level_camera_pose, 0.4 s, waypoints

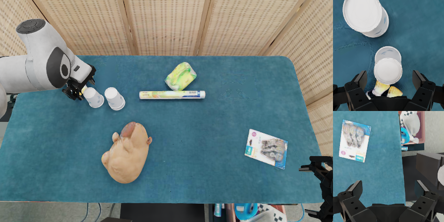R 341 463 -22, 0 100 1, -11 1 -99, 85. L -338 653 355, 0 100 -1, -44 -1 -90, 74. Camera 768, 0 93 37, 100 0 0
R585616245500600501489501401085 L416663339500600499456499410074

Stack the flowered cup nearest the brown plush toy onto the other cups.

L416673340500600499457499410074
